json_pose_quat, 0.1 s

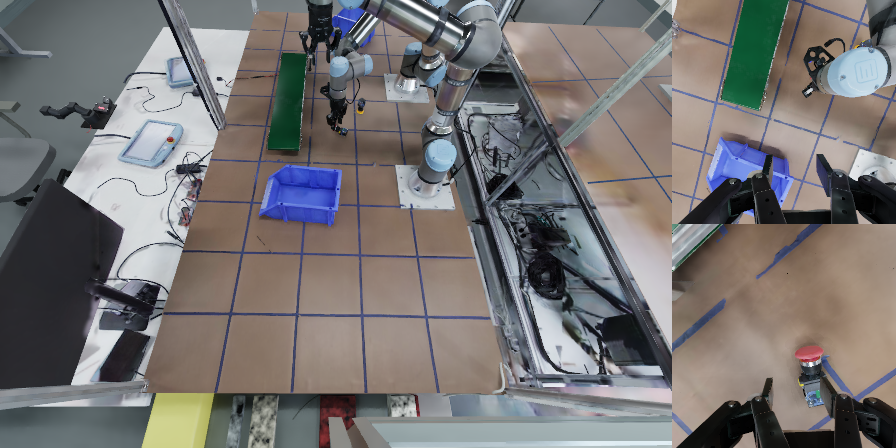R 416 40 66, -1 0 -100, -59 -80 1, 53. L 487 177 466, 0 0 -100, -95 -32 0, 50. Camera 446 1133 1019, -3 -48 -88, -100 -1 4
{"right": {"position": [0.416, 0.040, 0.066], "rotation": [0.003, 0.950, -0.313, -0.003], "gripper": 0.053}, "left": {"position": [0.487, 0.177, 0.466], "rotation": [0.002, -0.812, 0.583, 0.001], "gripper": 0.050}}

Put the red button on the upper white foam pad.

{"right": {"position": [0.400, 0.038, 0.067], "rotation": [0.003, 0.959, -0.284, 0.000], "gripper": 0.054}, "left": {"rotation": [0.002, -0.812, 0.584, 0.001], "gripper": 0.051}}
